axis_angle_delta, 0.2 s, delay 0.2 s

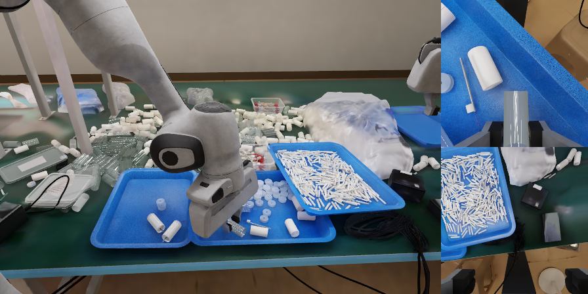R 324 -391 302, -3 0 -100, 0 -100 0, 78. L 268 24 25, -11 -16 -98, -82 57 0, 21. Camera -168 14 498, 85 7 -52, 8 -100 0

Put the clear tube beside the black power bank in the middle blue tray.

left position: 0.1 0.1 -0.1; rotation: 0.66 0.14 0.74 0.2; gripper: 2.0
